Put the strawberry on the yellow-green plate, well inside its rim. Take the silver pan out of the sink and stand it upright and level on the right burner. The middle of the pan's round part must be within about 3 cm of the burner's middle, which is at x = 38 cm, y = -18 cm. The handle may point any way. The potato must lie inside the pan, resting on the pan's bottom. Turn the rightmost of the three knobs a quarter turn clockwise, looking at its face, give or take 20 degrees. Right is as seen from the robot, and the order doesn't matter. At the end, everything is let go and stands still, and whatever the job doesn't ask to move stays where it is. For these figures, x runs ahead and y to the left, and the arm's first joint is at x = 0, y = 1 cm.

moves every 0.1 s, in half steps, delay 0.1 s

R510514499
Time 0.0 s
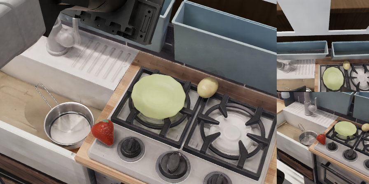C554 R495601353533567567589501455074

R521526496504500500500
R541564491508502503489
R553606478505500509489
R560646471504498515487
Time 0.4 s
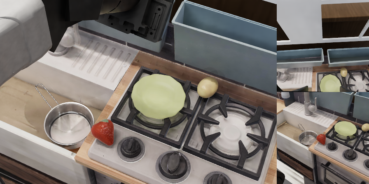C554 R504603354539558572587503451061

R562662471510494517492
R553660476510492519488
R540660483503488523495
R521638494499486522500
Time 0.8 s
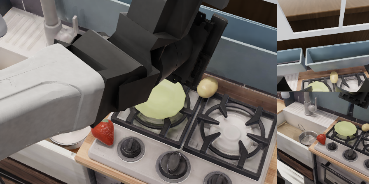C554 R519621352541549577585510449041

R510612503498488520500
R501588508494490515500
R501580510492492513500
R496566502492494513500
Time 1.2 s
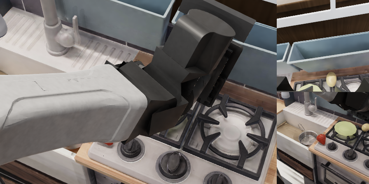C554 R524631355536549579586514452045

R493550495493496511500
R491534493495496507500
R491530493495496507500
R491532491495496507500
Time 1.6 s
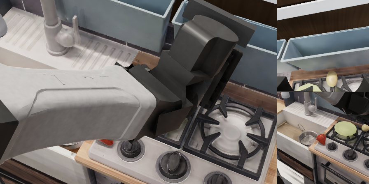C554 R523633355535551579587515452045

R493532491495498507500
R493530491495498505500
R493524493495498505500
R491518493
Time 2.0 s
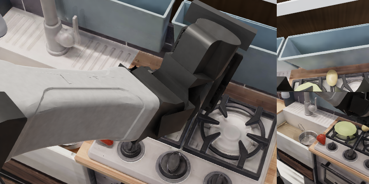C554 R523635355533552579587516453045

R493516493
R495512495
R497508496
R498504498
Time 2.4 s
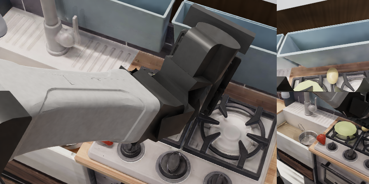C554 R523637354532553579587517453045

hold
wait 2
R515508512505500495500
R529518526509500489500
R537526531509502489500
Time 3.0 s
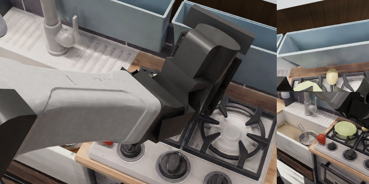C554 R525637357534549580587515454045

R535532528507502491500
R529532524505502493500
R524532519505502495500
R518536514
